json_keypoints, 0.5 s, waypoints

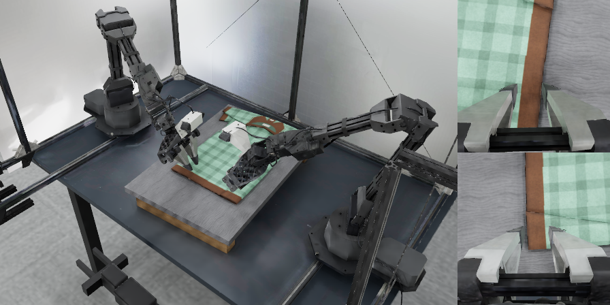R -100 -141 152, -3 57 -82, 100 1 -3, 27. L -107 14 134, 10 -54 -83, -98 -18 0, 28. Camera -827 -729 989, 60 50 -62, 64 -77 0
{"right": {"points": [-96.0, -208.7, 251.0, -123.3, -141.0, 152.9, -76.0, -140.4, 151.5]}, "left": {"points": [-119.1, 79.2, 234.4, -130.5, 9.7, 134.3, -83.5, 18.4, 134.3]}}

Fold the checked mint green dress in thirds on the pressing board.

{"right": {"points": [-106.4, -211.9, 242.0, -136.8, -145.4, 143.8, -88.9, -140.5, 144.1]}, "left": {"points": [-129.0, 73.1, 235.3, -145.0, 2.2, 136.9, -97.0, 6.9, 137.5]}}
